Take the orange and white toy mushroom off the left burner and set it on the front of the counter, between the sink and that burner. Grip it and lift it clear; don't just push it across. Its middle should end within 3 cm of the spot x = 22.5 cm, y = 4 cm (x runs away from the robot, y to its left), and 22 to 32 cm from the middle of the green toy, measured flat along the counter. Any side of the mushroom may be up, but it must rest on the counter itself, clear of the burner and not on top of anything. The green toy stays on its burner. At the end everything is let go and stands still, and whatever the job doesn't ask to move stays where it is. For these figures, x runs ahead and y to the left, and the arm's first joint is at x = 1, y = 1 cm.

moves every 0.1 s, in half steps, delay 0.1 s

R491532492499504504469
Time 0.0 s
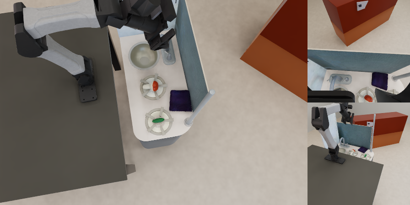C575 R513681359573566516522499403073

R482564484499506509469
R471610472498510518481
R459650464497514527500
R458668458498518529500
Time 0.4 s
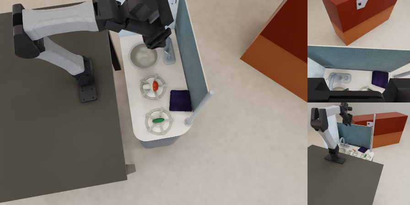C575 R511688357572567515521499402042

R461664458499520528500
R463654457499520523500
R467646455499520521500
R466652457497520522500
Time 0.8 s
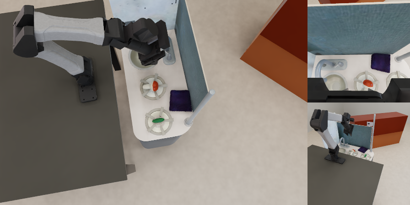C575 R504711351563577510514501401042

R463660457498520525500
R462656459498520525500
R462644459497520522500
R471612467497516515500
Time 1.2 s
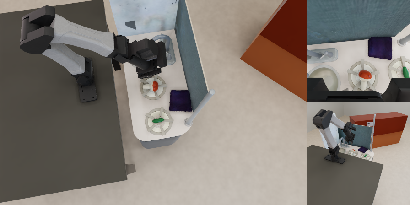C575 R498733346553585504506502400042

R479586474496512509500
R486554481497510505500
R486536484497508505500
R481530485496508507500
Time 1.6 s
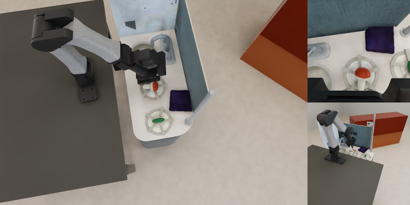C575 R498743344551586503503502400042

R474532485496508509500
R468534487497508512500
R465536487496506514500
R467532488496506514500
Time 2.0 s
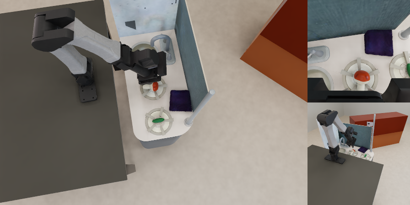C575 R498743343552585502501501400042

R477520492499504509500
R490506493
R497500498
hold
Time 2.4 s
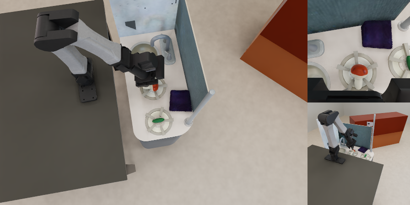C575 R495747342548588499499500400042

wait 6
R501514503501502503500
R502530501500506507500
R506548499500508507500
R515556495499512504500
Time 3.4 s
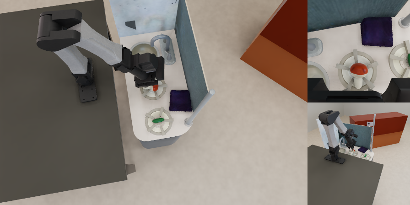C575 R494750342545589499497500400042

R527544496498510496500
R532536495498506492500
R534524496498504489500
R531520496498502489500
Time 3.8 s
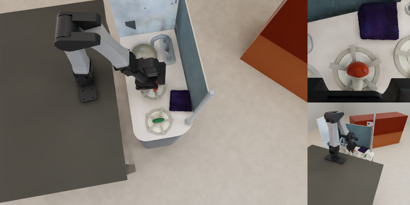C575 R493758341540592498494500400042

R527516499497502491500
R524514496498502492500
R521512497497502493500
R518510498497502493500
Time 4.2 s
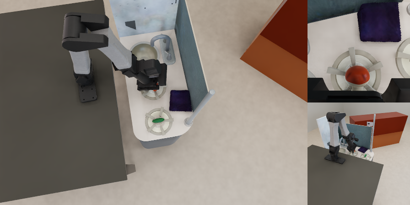C575 R495761341542591497493500400042

R518506498497502493494
R517504496497502493494
R514504497499500494488
R511504498498500496488
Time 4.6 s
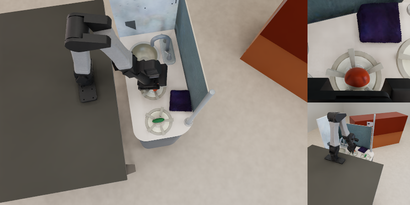C575 R496761341542590497493500400032

R510504499498500496488
R510504499498500496489
R508490498498500496494
R508476498499500494491
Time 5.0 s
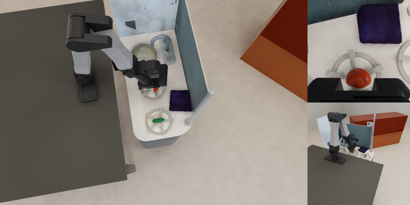C575 R497762341543590497493500400015

R506452499498500492494
R506430499498500489495
R501426498499500490504
R491438499499500494500
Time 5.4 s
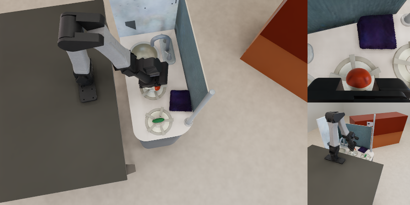C575 R500755341549587497492500400014

R478470500
R476488501499500509500
R477496499499500509500
R480496501500500507500
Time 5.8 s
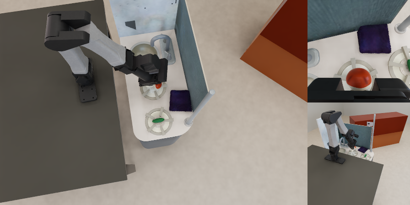C575 R500750341552585496492500400014

R484494502
R487494501
R490494501
R494494501
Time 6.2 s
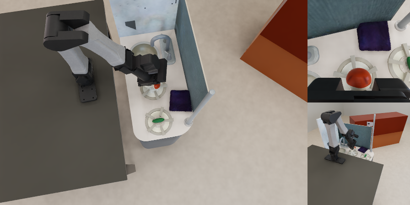C575 R498750341550586496492500400014

R497498501
hold
hold
hold
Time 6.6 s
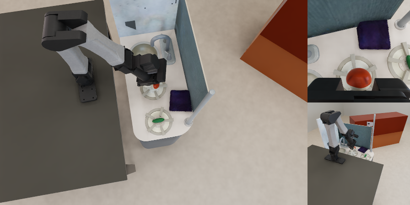C575 R497750341549587496492500400014

hold
R484500521501500506500
R465500539501500510500
R435502567501500520500
R412506581501502527500
R394528582500506536500
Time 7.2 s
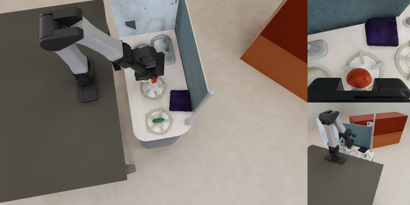C575 R493749349546589499496501400014

R387548575498510539500
R411562545498514529500
R435572520496516521500
R461564498497514512500
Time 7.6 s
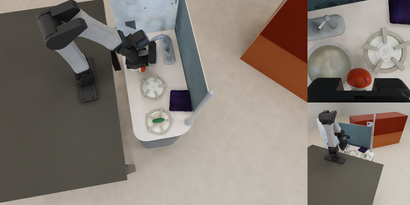C575 R479754362532595500498500400014

R493550500499510502500
R515534507503506492500
R521526511504504491500
R518522509504502491500
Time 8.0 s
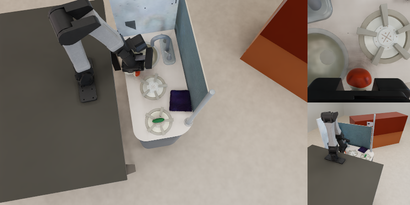C575 R474761361526596496492498400014

R513518506502500494500
R509514504
R508512503
R506512502
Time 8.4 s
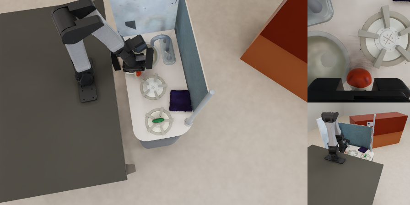C575 R475762362528596496492499400014

R506512502
R504512501
R504508501
R503504502
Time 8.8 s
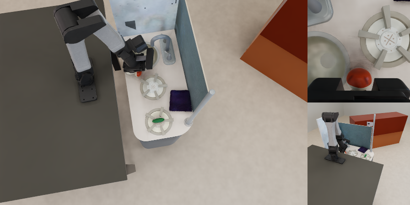C575 R476763362528596496492499400014

hold
hold
hold
hold
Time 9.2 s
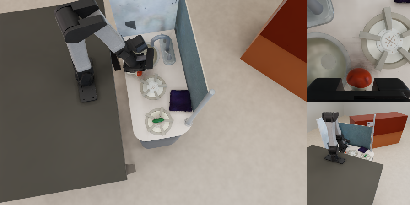C575 R477763362530595497492499400014

hold
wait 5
R497500498500500500540
R497500498500500500540
R498498499500500500540
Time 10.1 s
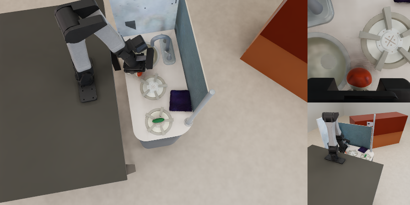C575 R476763362529596496492499400035

R502494501501500498527
R499482502501500498513
R496470502
R486442503
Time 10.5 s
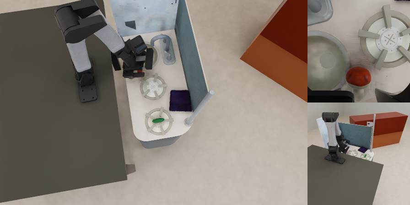C575 R476763362529596496492499400073

R478422500
R472414499
R468416494497502508500
R471434493496504509500
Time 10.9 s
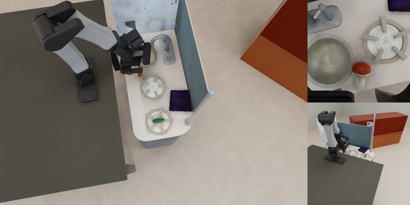C575 R474752363533594499493501400073

R480446494495504508500
R484466495496502507500
R491476496497502505500
R498480499
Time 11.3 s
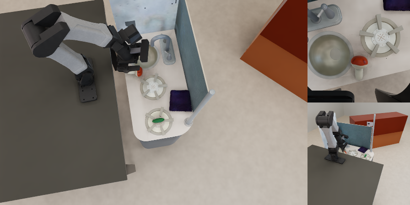C575 R471747363529596497493499400073

R506480502
R509480504
R511478505
R511482505
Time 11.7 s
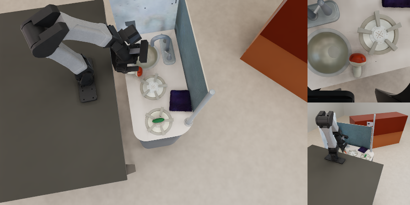C575 R470746362528596496492498400073

R509488504
R503496499
hold
hold
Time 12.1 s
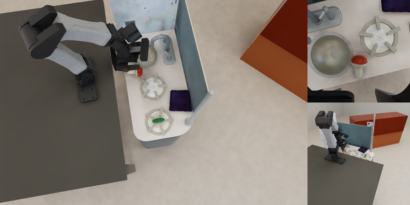C575 R471744363530595497492499400073

hold
hold
hold
hold
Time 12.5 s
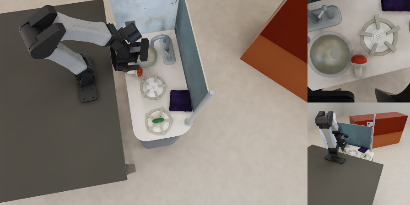C575 R471744363529596496492499400073

hold
hold
hold
hold
